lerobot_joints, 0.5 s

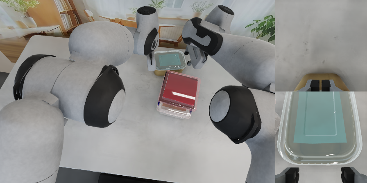R joints -8 61 14 -62 3 119 -60, 762 -165 77, -5 25 -97, 97 23 1, 55. L joints -12 52 -4 -78 -5 132 -68, 719 22 75, 2 -12 -99, 98 22 -1, 3. Camera 137 2 768, 49 7 -87, 16 -99 1
{"right_j1.pos": -7.6, "right_j2.pos": 61.0, "right_j3.pos": 14.2, "right_j4.pos": -62.1, "right_j5.pos": 2.8, "right_j6.pos": 119.4, "right_j7.pos": -59.8, "right_grip.pos": 70, "left_j1.pos": -11.6, "left_j2.pos": 52.3, "left_j3.pos": -4.0, "left_j4.pos": -77.6, "left_j5.pos": -4.8, "left_j6.pos": 132.3, "left_j7.pos": -68.2, "left_grip.pos": 3}

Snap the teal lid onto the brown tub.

{"right_j1.pos": -6.1, "right_j2.pos": 63.3, "right_j3.pos": 13.4, "right_j4.pos": -58.3, "right_j5.pos": 2.0, "right_j6.pos": 117.6, "right_j7.pos": -58.8, "right_grip.pos": 70, "left_j1.pos": -12.5, "left_j2.pos": 53.8, "left_j3.pos": -4.0, "left_j4.pos": -74.9, "left_j5.pos": -5.0, "left_j6.pos": 132.1, "left_j7.pos": -69.4, "left_grip.pos": 5}
